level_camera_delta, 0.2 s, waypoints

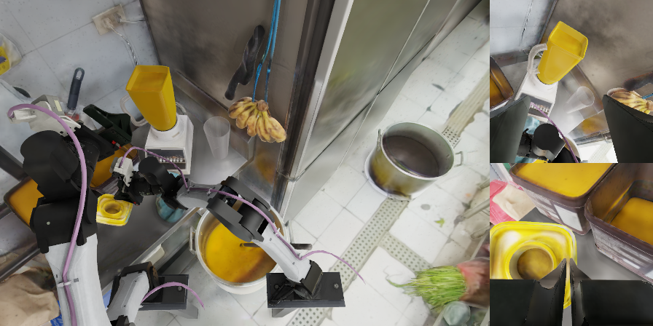R -398 847 385, -98 20 0, 3 16 99, 4. L -296 513 404, -7 12 99, 87 -47 13, 87. Camera 963, 0 86 51, 100 0 0

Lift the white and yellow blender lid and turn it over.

R513455505497504512496 L500502499501501498500
